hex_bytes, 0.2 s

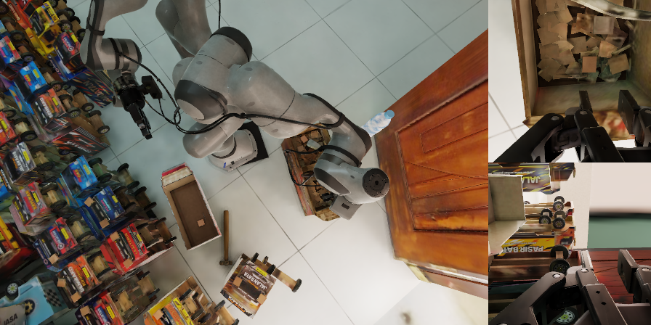R -326 911 299, 44 -5 -90, -3 -100 4, 29. L 331 993 100, 5 100 2, 97 -5 25, 30. Camera 1229, 1 98 21, 100 -1 0

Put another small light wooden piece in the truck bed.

800800800800800800AB37F780095D80D7F2814A7A
